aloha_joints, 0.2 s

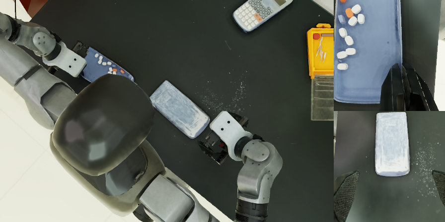R joints -9 -63 3 -33 22 33 71, 185 -114 101, 1 70 -72, 100 -3 -2, 81. L joints 14 109 -49 -9 -26 -33 -21, 87 232 15, 7 -51 -86, -99 -13 0, 1. Camera 25 -114 1053, 13 11 -99, 65 -76 0
[0.243, 1.896, -0.850, -0.152, -0.453, -0.579, -0.359, 0.02, -0.159, -1.103, 0.059, -0.574, 0.391, 0.579, 1.235, 0.99]

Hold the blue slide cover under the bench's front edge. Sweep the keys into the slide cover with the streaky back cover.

[0.245, 1.900, -0.852, -0.158, -0.456, -0.573, -0.361, 0.00, -0.159, -1.103, 0.059, -0.574, 0.391, 0.579, 1.235, 1.00]
